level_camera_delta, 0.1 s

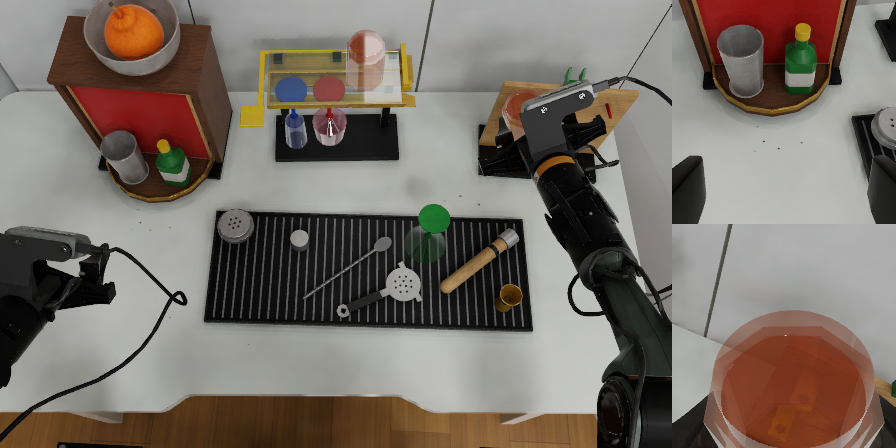R 268 743 477, -5 45 89, 92 -32 22, 56. L -339 743 277, 11 57 81, 99 0 -14, 71. Camera 1001, 0 92 39, 100 0 0

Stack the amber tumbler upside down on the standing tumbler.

R440460506498500513490 L500500500500500500501
